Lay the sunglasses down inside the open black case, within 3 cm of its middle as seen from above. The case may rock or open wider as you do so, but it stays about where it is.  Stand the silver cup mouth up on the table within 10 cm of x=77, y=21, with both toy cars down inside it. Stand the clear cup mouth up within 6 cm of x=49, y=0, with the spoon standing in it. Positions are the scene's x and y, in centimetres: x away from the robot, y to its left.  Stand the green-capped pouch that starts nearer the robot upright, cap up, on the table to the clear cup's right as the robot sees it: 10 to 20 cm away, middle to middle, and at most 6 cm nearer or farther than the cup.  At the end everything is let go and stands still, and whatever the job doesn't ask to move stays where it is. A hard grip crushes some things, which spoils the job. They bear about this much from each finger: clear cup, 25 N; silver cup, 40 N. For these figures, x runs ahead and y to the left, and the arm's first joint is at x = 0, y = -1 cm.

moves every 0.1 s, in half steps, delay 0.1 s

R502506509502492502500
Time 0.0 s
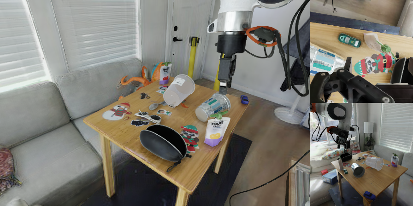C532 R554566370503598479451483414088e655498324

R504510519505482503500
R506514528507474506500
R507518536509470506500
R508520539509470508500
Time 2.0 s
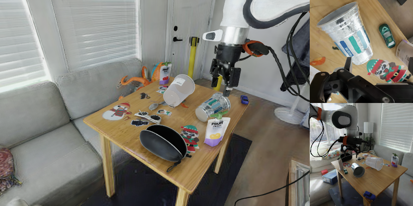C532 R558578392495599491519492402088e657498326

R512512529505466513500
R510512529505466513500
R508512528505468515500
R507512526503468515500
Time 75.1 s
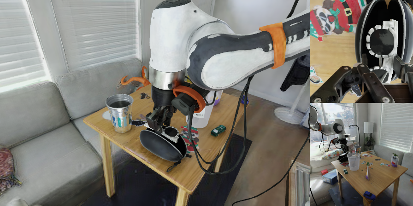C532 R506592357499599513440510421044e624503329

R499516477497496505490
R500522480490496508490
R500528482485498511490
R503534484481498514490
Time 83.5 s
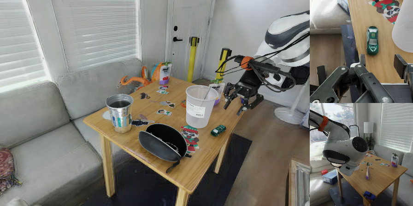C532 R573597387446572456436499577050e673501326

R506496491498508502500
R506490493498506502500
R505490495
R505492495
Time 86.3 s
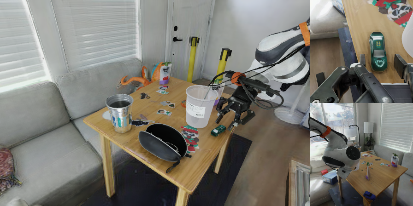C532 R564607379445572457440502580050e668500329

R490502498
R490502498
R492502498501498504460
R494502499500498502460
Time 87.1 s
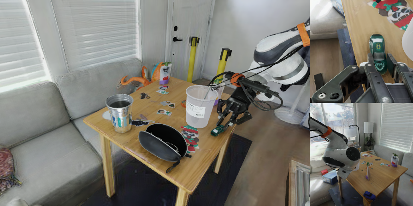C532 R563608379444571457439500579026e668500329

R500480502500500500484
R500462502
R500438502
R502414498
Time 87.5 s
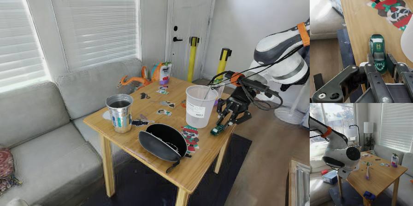C532 R562606380443571458439499579026e669500329

R506394493
R508384491
R512380492
R514380491
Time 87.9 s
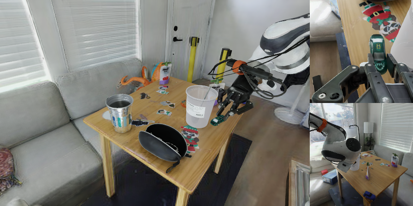C532 R561592380442570458439498579026e674501325

R516384491497500495490
R516386491497500493490
R518388493497500493490
R518390493498500491490
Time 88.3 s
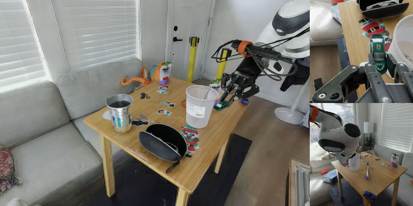C532 R561577380441569457439497579026e678502322

R518390493500500490490
R516392493500498488490
R515386495510486480490
R513380497518476471490
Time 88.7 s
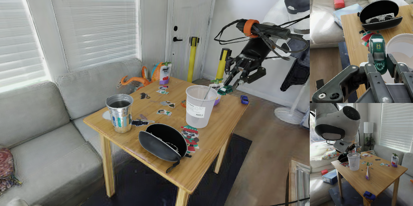C532 R561561379443569456437497577026e679503320

R502372500529464461490
R485368505536456454490
R451390510543452452490
R421412516547450453490
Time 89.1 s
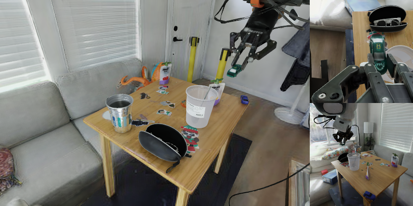C532 R561542377462583460422494562026e672501323

R387446521549450453490
R366470523552448458490
R352484526555446462490
R347488527556446467490
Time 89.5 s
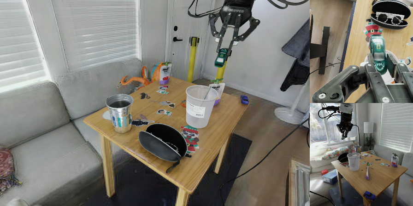C532 R543536377485596477408495538026e651499330

R348486525557446473490
R350482526557446479490
R354480525559448484490
R356480523559448490490
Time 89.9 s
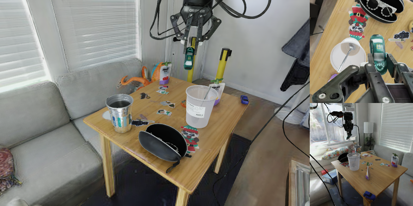C532 R519537378497600503400497508026e629502334

R367486521554454495490
R377492521549458500490
R393506525535472501490
R407516526522484501490
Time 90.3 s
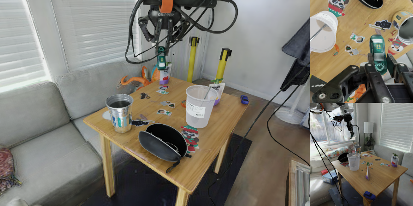C532 R500538378495596527401499485026e615508334

R402544529513492499490
R391568530508498500490
R388584530506500499490
R388590528506502499490
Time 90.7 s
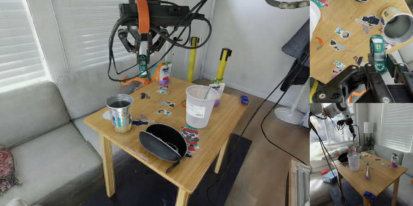C532 R486548379494595530402500480026e604515334

R401582524506502501490
R412568522506504501490
R430548522504504503490
R442532523504506503490
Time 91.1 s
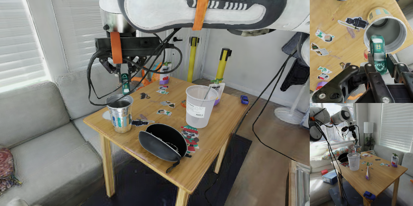C532 R473563380494595530402501479026e591526336

R467512522504506503490
R486498519502506500490e467548511
R502490519502506500490
R511484517502506498490e490516508
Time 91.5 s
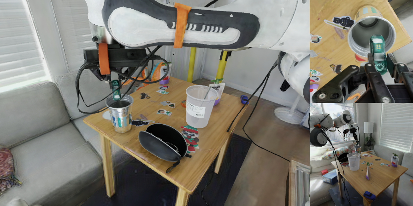C532 R467566381493595531402500479026e585534337

R513484517500506498490
R515486517500506498490
R511490517e496508507
R505496513
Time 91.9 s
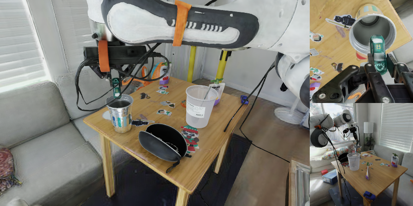C532 R468564382494595532402500480026e584535337

R503502507
hold
R498504498
hold
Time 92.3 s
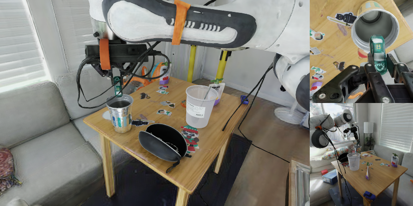C532 R468565383494595532402500481026e584536338

hold
R502498498
R502498498
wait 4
R502518498
R500538498
R500556498
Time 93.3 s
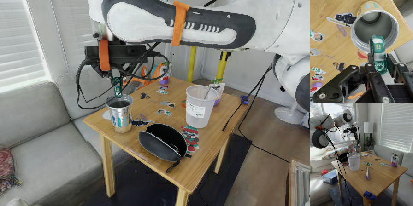C532 R468566383494595531402500482026e584535338

R504566499
R509568498
R511568496
R513564497
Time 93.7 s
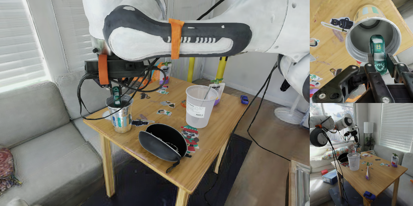C532 R466576383495595532402501482026e586532338

R513562497502500500490
R513550499
R513538499
R513526499
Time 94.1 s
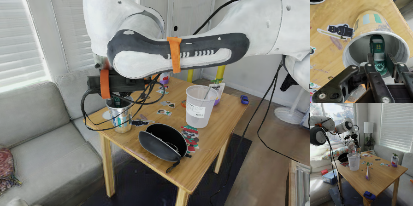C532 R467585383495595532402501482026e588530337

R511518498
R510510500
R508506500
R506502499
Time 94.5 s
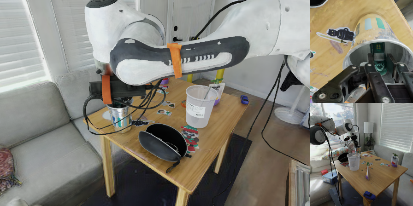C532 R467587382496595532402502482026e589529337

R506500501
R506500501502498502514
R506500501502500502507
R506500501500500502507
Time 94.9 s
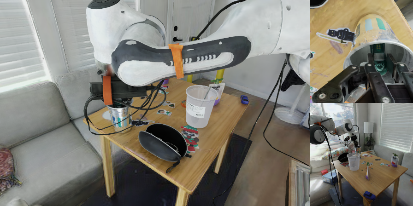C532 R468587382495594532402501482034e590528337

hold
hold
hold
R497502504
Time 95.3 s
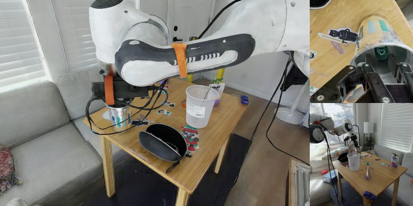C532 R469587382494594532402500482033e591526337

R495502503
R495502503
R496502501
R496502501
R496502499
R496502499
R496502499
R496502499
R496472499
R496440499
R511418506496500499500
R530408512493502496500
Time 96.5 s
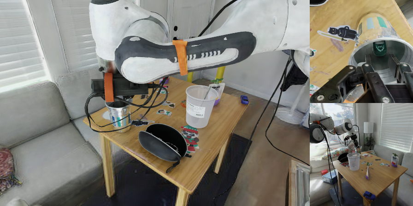C532 R468582383493594533402499483033e591526337

R557426522489502494500
R577442530485502493500
R593456534481502492520
R603464534479502492520
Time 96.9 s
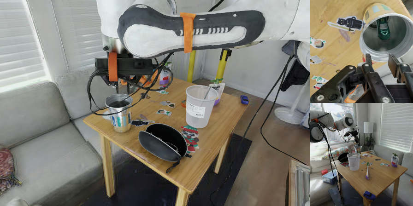C532 R474572388494596528401497486036e595523339

R620466533477504491517
R630464531475504491508
R652458536471506490500
R667454541467506491500
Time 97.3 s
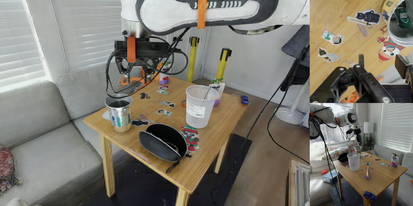C532 R488567396496598518400498491053e603517343

R659458539469504492500
R644466532473504494500
R639476527475502495500
R640486525473504494500
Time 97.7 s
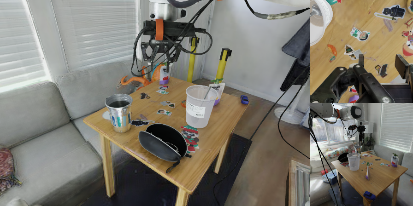C532 R508561405498600504400498497053e613510345

R653492532470504496500
R663496540468506495500
R650498535470504498500
R634498526472502498500
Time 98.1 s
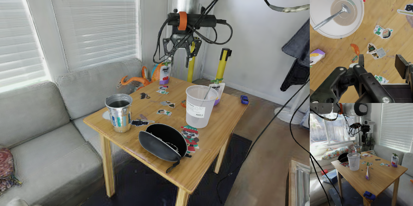C532 R529560415499600491400499502053e622507347

R613498515476500499500
R602498511478500499500
R614498520476502499500
R633498530471504500500
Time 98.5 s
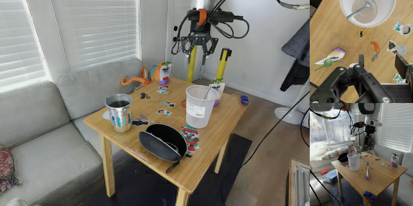C532 R544560421498598480400500506053e627505349

R645500538469506502500
R648502543467506503500
R630510535469504504500
R607518526473502503500
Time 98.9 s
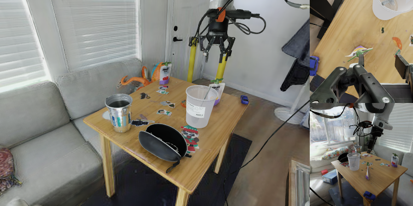C532 R566561430495594467401499512053e631505352

R602544529471502502500
R605568534469504502500
R607580537467504503500
R604584538469506504500
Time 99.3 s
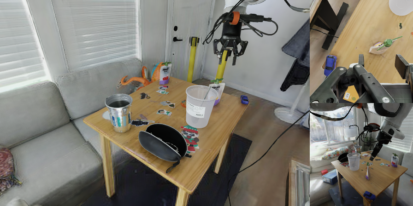C532 R582569436492589456401500517053e633507358

R590576531471504504500
R576564526474502505500
R567556522476502505500
R563550521478502506500
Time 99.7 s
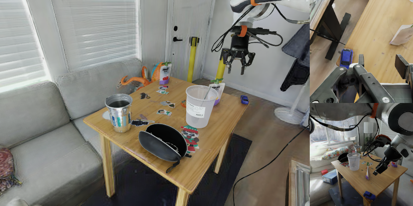C532 R596581442488583446402500522053e634511366

R564546526478502506500
R566546528478502506500
R567546532476500505500
R568550535476500505500
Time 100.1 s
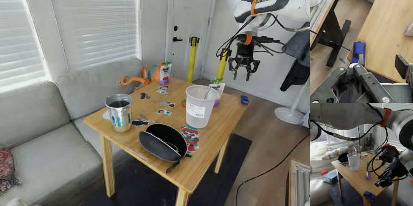C532 R607589446483577439403499526053e635516373

R559542533481500504500
R547536528483500503500
R527516520487496501500
R510500510491494502500
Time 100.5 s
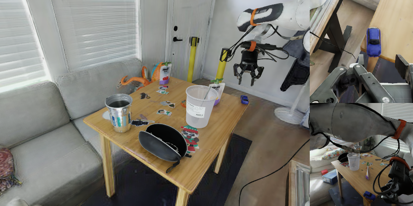C532 R616597450480572434404500529053e636522381

R499490504496494501500
R496486501496494501500
R498486500496494501500
R498488498496496501500
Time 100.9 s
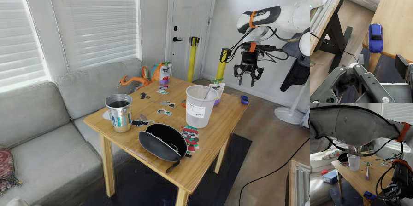C532 R616597450480571433404500528053e636524383

R500492500
hold
hold
hold
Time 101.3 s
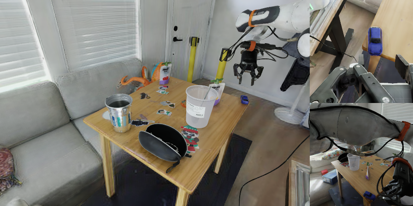C532 R615596450481571432404500526053e635525384

hold
hold
hold
hold
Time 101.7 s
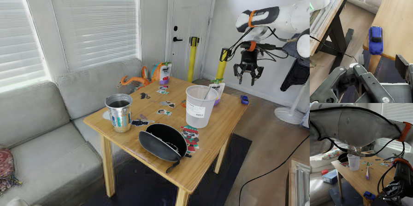C532 R616596450481570432404500527053e635525384

hold
R488516479500504500500
R480532459500508500500
R475548444500510500500
R471556433502510498500
R475546435502508498500
R480534441504508499500
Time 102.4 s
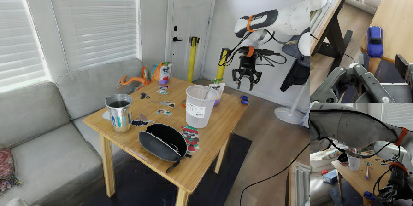C532 R613604445480569431404500528053e634523381

R486524450504506499500
R491520457504506499500
R495512466505506497500
R495508474505506497500
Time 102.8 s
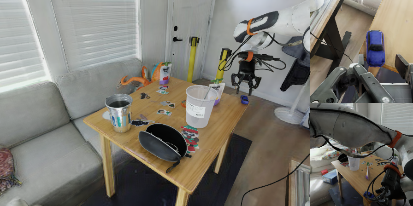C532 R611606441479569431404499529053e634520378

R496506479505504497500
R497504483505504497500
R497504483505504497500
R497506485505504497500
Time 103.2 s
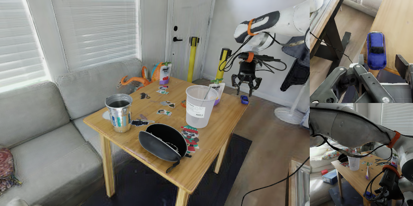C532 R611607441478569431404499529053e634519377

R497504483503504496460
R499504484501502496460
R503506486498502498460
R506506491498500498470
